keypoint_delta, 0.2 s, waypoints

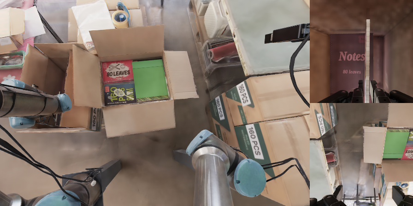R 361 319 271, -9 88 47, -99 -2 -15, 87. L -490 906 210, 8 100 0, -100 8 -5, 16. Camera 1156, 8 96 26, 100 -8 0

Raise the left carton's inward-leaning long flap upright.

L504497501468495498477504498
